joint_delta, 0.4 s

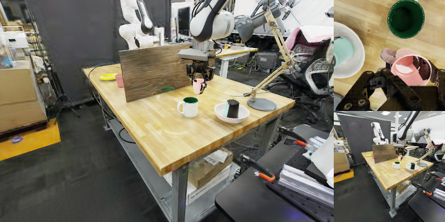R joints -3 21 0 -122 -1 143 72, 573 -25 138, 0 0 -100, 96 27 -1, 63. Camera 15 567 439, 71 -50 -49, -59 -81 -2

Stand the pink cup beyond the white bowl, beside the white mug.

R512522468477522542637461
